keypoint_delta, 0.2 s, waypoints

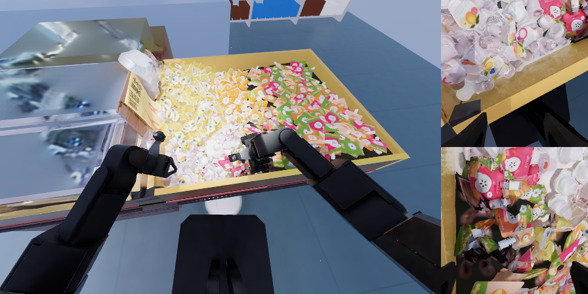R 129 526 264, -5 96 29, -29 -29 91, 99. L -185 482 186, 32 93 16, 93 -27 -25, 50. Base. Camera 747, 1 87 50, 100 -1 0

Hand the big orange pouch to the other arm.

R500500500 L500500500504499499496501502 B510498498
